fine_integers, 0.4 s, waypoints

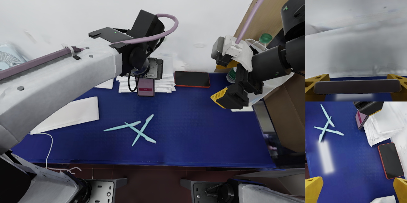R 280 -167 239, 21 53 -82, 96 -29 6, 93. L 390 38 146, 53 -5 -85, -8 -100 1, 74. Camera 63 0 544, 45 1 -89, 2 -100 -1
28003,-16655,23869,-21766,-16551,-7400,9326,38986,3831,14632,29834,-1175,8626,7441

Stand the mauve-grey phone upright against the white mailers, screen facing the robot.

28003,-16655,23875,-21778,-16539,-7413,9368,38768,4453,13316,30024,-1224,8783,3403
